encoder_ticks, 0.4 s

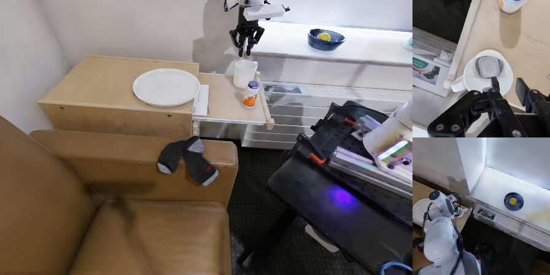R joints -25 26 22 -118 -19 138 34, 573 -44 82, -6 -4 -100, 43 90 -6, 30. Camera 107 628 417, 48 -50 -72, -68 -73 5
1760,2347,2300,702,1831,3620,2432,30

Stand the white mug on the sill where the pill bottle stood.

1791,2382,2280,726,1795,3650,2473,30
